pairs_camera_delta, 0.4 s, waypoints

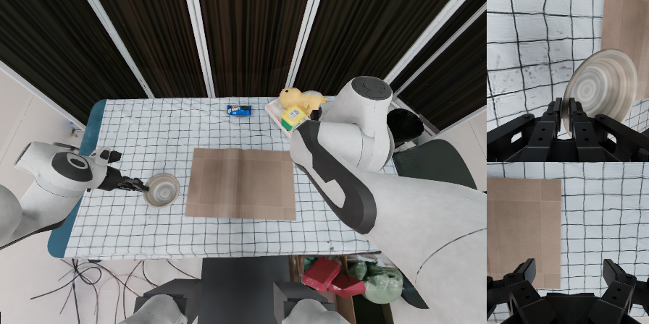R 231 -10 674, 1 38 92, 100 2 -2, 75. L -366 98 757, 49 36 80, 87 -15 -46, 9. Camera 842, 0 -38 -93

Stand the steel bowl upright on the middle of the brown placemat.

R: position x=+0 y=-1 z=+0 rotation rx=+0.2 ry=+0.1 rz=+0.1 grip=-1 | L: position x=+170 y=-34 z=+10 rotation rx=+0.3 ry=-0.5 rz=-1.5 grip=-8
